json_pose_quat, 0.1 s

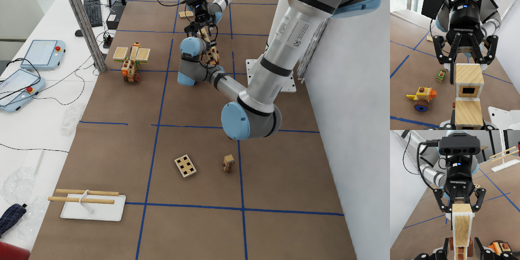R 378 -5 250, -19 87 -46, 92 -1 -40, 45. L 371 56 230, -24 -80 -55, -92 1 39, 32. Camera 385 1124 1007, 2 -57 -82, -100 -4 0
{"right": {"position": [0.378, -0.005, 0.250], "rotation": [0.467, -0.675, -0.526, -0.224], "gripper": 0.045}, "left": {"position": [0.371, 0.056, 0.230], "rotation": [0.437, 0.679, -0.560, 0.185], "gripper": 0.032}}

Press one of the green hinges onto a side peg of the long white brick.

{"right": {"position": [0.381, -0.090, 0.252], "rotation": [0.442, -0.738, -0.464, -0.211], "gripper": 0.078}, "left": {"position": [0.373, 0.050, 0.236], "rotation": [0.430, 0.658, -0.583, 0.204], "gripper": 0.000}}
